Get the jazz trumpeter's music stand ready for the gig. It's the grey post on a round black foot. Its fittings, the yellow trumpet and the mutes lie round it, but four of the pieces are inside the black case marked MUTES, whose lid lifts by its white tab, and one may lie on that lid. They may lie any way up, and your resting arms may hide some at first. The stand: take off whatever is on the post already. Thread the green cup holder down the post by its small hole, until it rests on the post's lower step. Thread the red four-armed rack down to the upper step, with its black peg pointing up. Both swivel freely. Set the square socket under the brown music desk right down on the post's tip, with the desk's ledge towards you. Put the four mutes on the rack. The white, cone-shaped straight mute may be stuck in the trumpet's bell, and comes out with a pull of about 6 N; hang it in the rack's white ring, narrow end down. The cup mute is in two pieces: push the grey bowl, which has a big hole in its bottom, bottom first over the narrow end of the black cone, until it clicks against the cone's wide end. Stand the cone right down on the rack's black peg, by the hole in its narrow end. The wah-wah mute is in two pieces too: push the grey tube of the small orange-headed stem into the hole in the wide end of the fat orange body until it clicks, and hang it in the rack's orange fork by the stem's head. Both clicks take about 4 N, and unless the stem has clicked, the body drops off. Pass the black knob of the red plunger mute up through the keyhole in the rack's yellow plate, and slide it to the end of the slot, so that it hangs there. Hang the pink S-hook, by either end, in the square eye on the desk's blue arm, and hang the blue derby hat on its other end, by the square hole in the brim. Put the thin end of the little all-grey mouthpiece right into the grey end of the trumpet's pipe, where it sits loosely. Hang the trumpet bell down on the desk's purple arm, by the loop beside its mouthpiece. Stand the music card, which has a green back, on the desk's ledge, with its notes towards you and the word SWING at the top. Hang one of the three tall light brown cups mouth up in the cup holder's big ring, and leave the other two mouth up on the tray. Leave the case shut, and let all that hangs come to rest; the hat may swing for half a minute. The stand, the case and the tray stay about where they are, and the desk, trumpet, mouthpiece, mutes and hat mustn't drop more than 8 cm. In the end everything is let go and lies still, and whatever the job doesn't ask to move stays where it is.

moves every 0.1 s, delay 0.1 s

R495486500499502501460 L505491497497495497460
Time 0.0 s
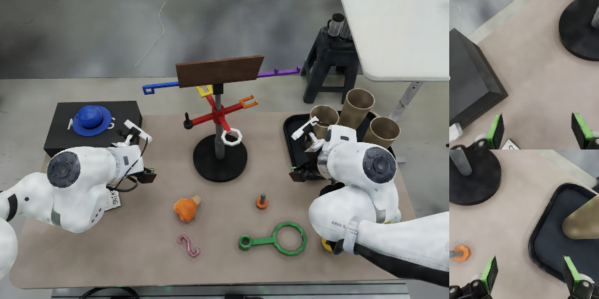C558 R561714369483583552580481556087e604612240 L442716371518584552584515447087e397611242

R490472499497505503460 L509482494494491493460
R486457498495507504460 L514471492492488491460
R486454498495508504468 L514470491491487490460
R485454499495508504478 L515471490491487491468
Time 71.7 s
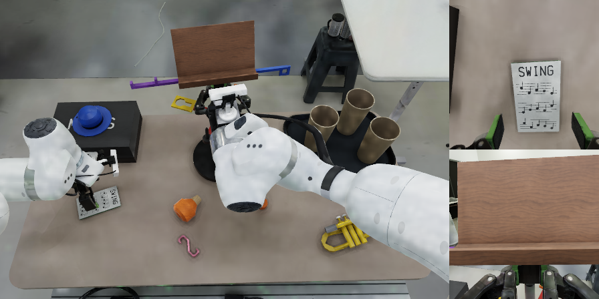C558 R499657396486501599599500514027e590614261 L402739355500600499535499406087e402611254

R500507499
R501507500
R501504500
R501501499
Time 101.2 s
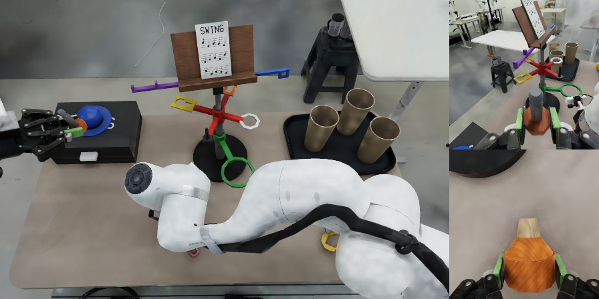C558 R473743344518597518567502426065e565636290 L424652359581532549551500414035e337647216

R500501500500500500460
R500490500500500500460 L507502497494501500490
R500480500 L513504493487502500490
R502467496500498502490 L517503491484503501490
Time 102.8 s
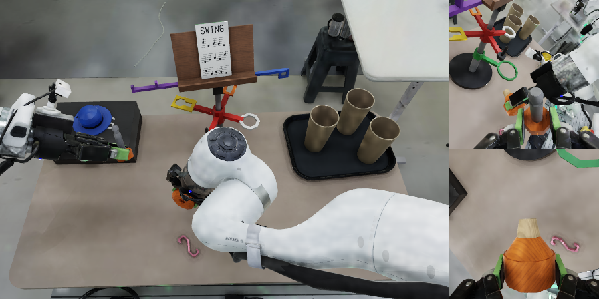C558 R477704339466593514577536448065e588614257 L453654340586550508542438434035e349631226

R505473503501494518490 L529498482484501498490
R506474505502494518490 L529497482485501497490
R507475506502494518490 L528497483485500497490
R508476507503494519490 L529498482484500497490
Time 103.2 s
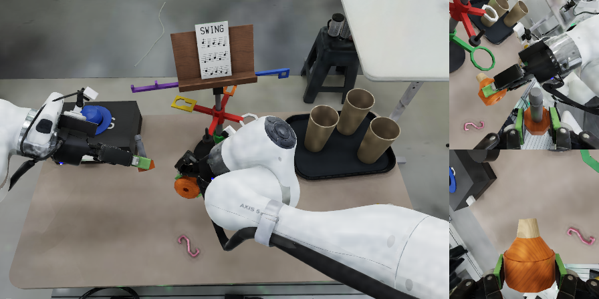C558 R479693341442581512570557456065e591612247 L466653332588547495538422450035e351628230

R508476507503494519490 L529500483484501497490
R509477507503495519490 L531500485484501496490
R509477507504495518490 L530500486484501495490
R511478508505495518490 L530501487483501495490
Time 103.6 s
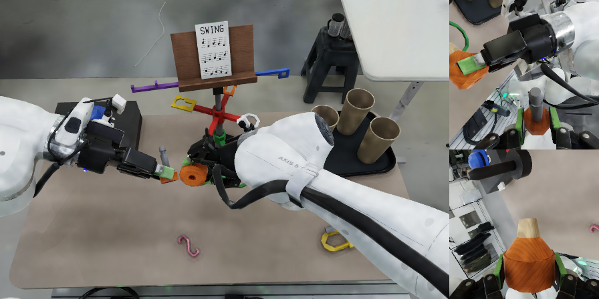C558 R483683345422562510555576464065e594612244 L478653324591539483533410470035e353625236

R513478508504495519490 L531503489483501494490
R514479508505495519490 L531506492483501493490
R514481508505496518490 L529508495482501493490
R508489504503498510490 L516506499490501496490
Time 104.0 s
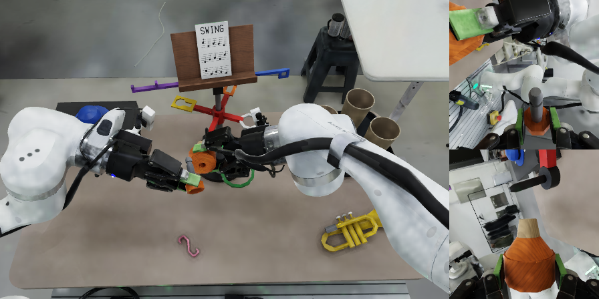C558 R488674349408538507535590473065e597612244 L491654320593524473524403494035e356622245

R508491503503498508490 L512506502492501496490
R507489503503498509490 L512506504488501495490
R510489505503498510490 L515511503488502495490
R508495500502499505490 L512509505492501496490
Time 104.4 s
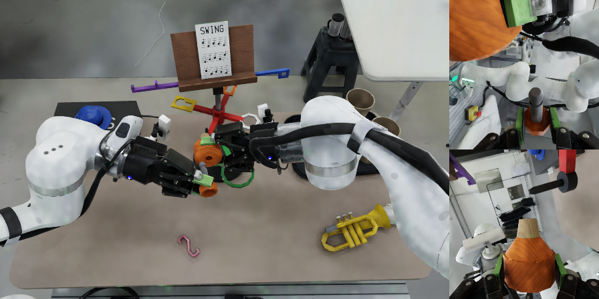C558 R492670350403525506523595478065e598612245 L498657320594513468517402510035e360620252

R502496494 L505505506494501496490
R502496492501500501490 L503507505495501497490
R503496493 L504506504496501498490
R503497495500500502490 L505504504496500498490
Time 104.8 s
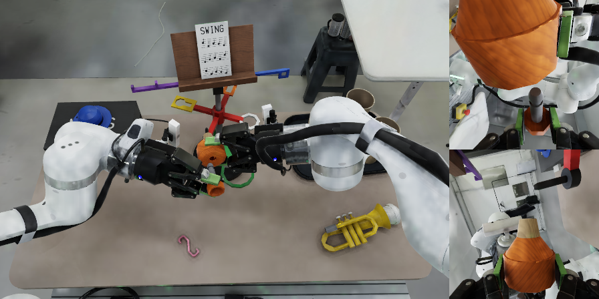C558 R493669349402522505520596480065e599612244 L501659322594506466513403518035e365619258

R502497495 L503505503496501498490
R502497495 L503506503496501498490
R502497495 L503504503497501498490
R502498497 L501502502
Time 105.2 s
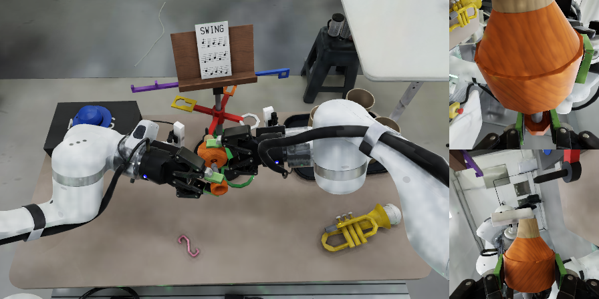C558 R494668347402520505519596480065e600612242 L502661323594501465510403524035e368618261

R501499499 L500501500
hold
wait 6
R500499498501499501490
R500499495501498501490
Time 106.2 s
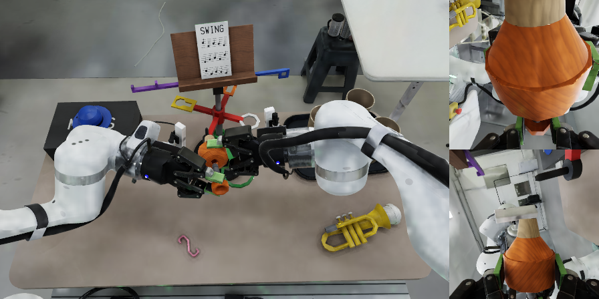C558 R494667346402520505518596480065e600612241 L502661324593500464509403524035e369618262

R501499494
R501500494
R502499493
R502499493
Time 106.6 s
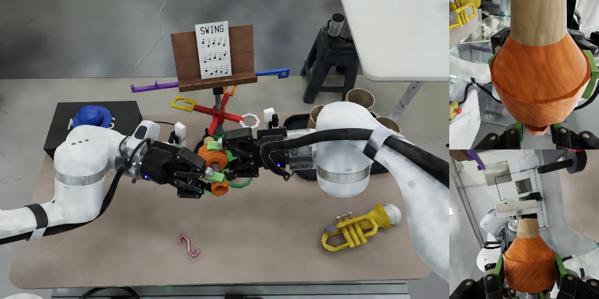C558 R494667344402519503518597481065e601612240 L502661324593500464509403524035e369618262

R502499493
R502498493
R502498494
R502498495
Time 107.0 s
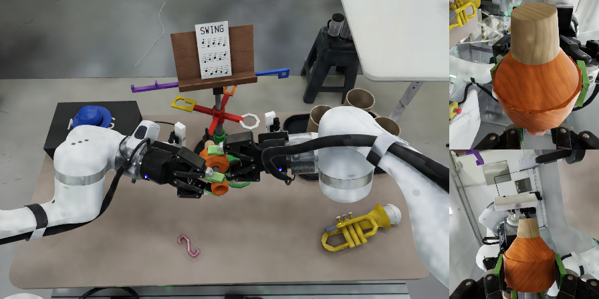C558 R495666341402519503518596481065e601612237 L502661324593500464509403524035e369618262

R502498494
R502498495
R501497494
R501497492 L499501502
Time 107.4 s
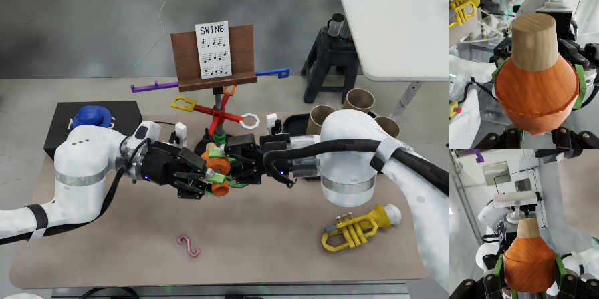C558 R495666340402519504518596481065e602612234 L503661323593500464509403524035e369618262

R501497491 L499501503
R501497490 L499501504
R501496490 L498501504
R502498494
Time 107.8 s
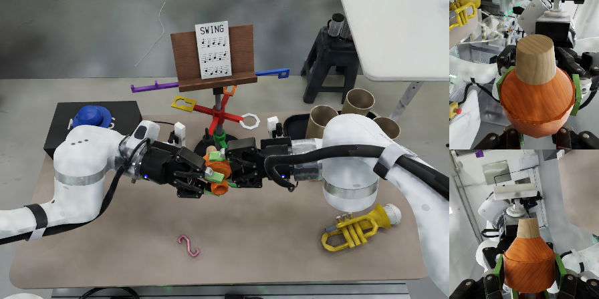C558 R495665337402519504518596481065e603613232 L502661323593500464509403524035e369618262

R501498493
R501497491 L499501503
R501496491 L499501504
R500497492 L498501505
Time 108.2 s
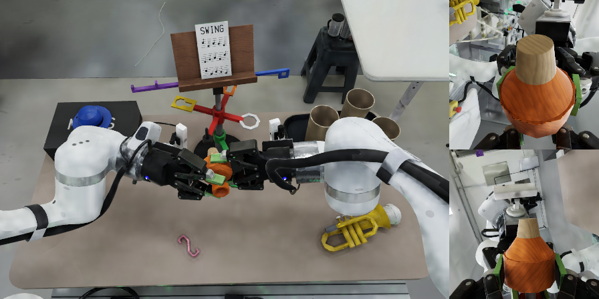C558 R496665336402519504518596481065e604613230 L503661322593500463509403524035e369618262

R499497494 L498502507
R499497494 L497502507
R499497494 L497502507
R499497494 L497502507
R499497494 L497502507
R499497494 L497502507
R499497494 L498502507
R499497494 L497502507500498501528
R499497494 L497502507500498501528
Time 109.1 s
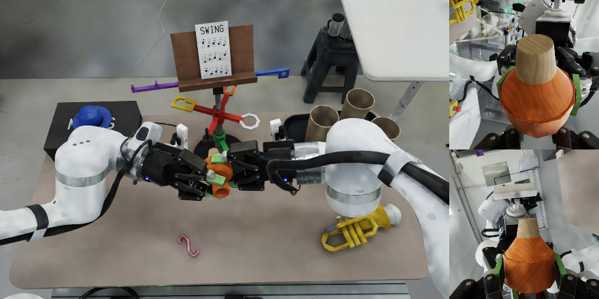C558 R496665335402520505518596481065e604613229 L503661322593500463509403524035e369618262

R499497494 L497502507500498501528
R499499496 L500499501500500500519
R499501497 L491498506500499500510
R500502498 L481498510
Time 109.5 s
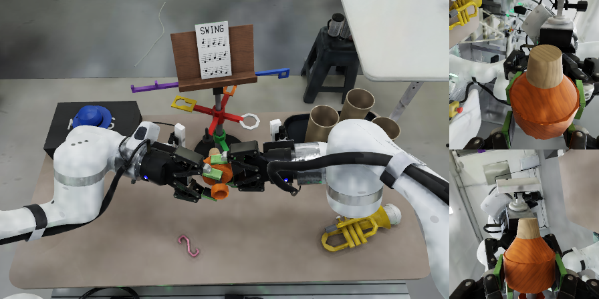C558 R496664334402519504518596481065e604613228 L502662324593501464510403524062e368618262

L470499511
L467500509
R514499505498499500490 L468502501497498506490
R528499509496499500490 L469504495494496512490
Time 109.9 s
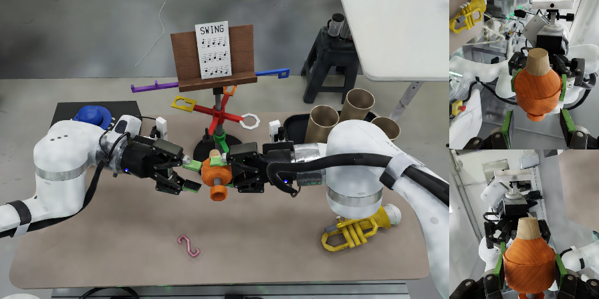C558 R497664334402519503518596481065e604613228 L490662329594502466511404526061e364619258

R537498510495498500490 L473509490495494516493
R535498507495498500490 L478516489495494517500
R532497509495499499490 L486522489496494518500
R533497512495499499490 L488523489497495518500
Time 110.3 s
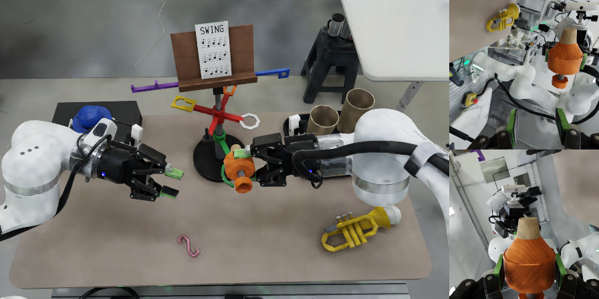C558 R512663338402519500518595473065e606613229 L478669326594524475532413536052e359621244

R532497513495498499490 L491525490498495518500
R531498514495498500490 L493526490498495518500
R531498516495499500490 L496528490498494519500
R530497516495499499490 L497528491499494519500
